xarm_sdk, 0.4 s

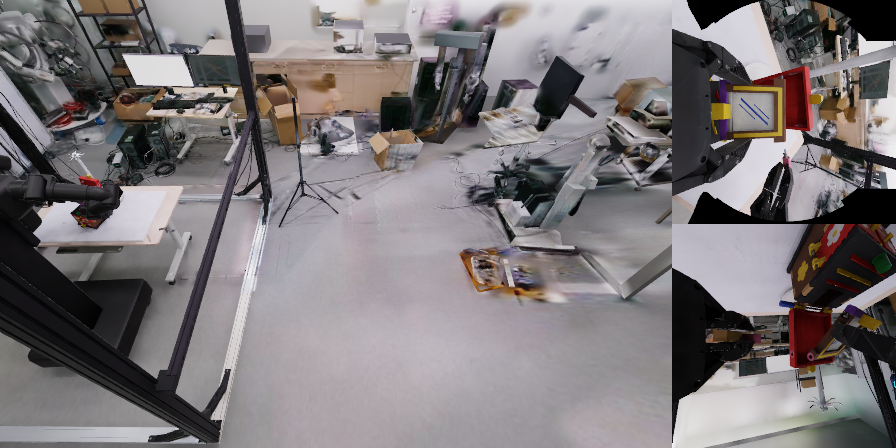R 399 -213 211, 94 24 -23, 25 -7 96, 20. L 385 -19 209, 67 -41 -62, -50 -87 4, 98. Camera -1253 -1711 1713, 67 -1 -74, -2 -100 0
right.set_servo_cartesian([398.5, -213.3, 211.0, 103.4, -7.2, 102.6])
right.set_gripper_position(156)
left.set_servo_cartesian([385.1, -19.1, 208.6, 176.2, -51.8, -26.8])
left.set_gripper_position(769)

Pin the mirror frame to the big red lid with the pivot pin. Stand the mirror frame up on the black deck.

right.set_servo_cartesian([400.1, -186.3, 231.2, 95.2, -3.1, 103.3])
right.set_gripper_position(0)
left.set_servo_cartesian([387.2, -18.4, 209.7, 176.5, -52.0, -26.9])
left.set_gripper_position(441)
